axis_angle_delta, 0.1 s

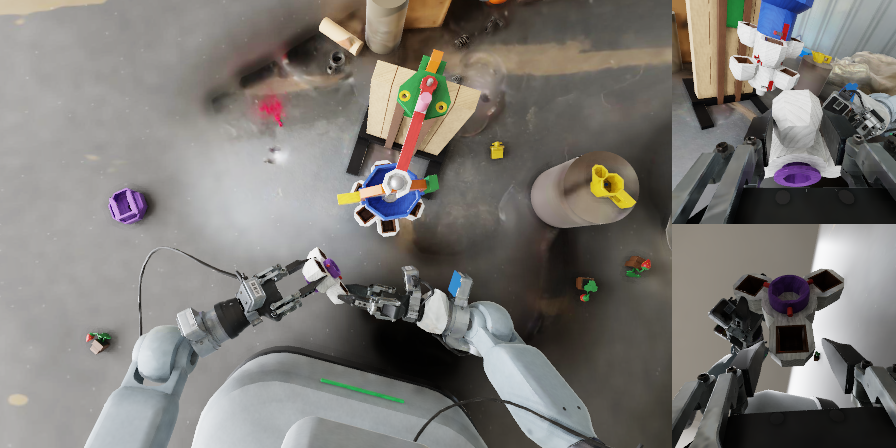R 203 75 183, -1 100 7, 23 7 -97, 56. L 238 132 240, 66 -72 -21, -66 -69 30, 40. Camera 289 69 967, 5 7 -100, 23 -97 -5

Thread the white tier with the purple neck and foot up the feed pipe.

right position: 0.1 0.3 0.1; rotation: -0.69 -0.25 -0.68 0.1; gripper: 1.7
left position: 0.0 0.0 0.0; rotation: 0.24 -0.76 -0.61 0.1; gripper: 0.0
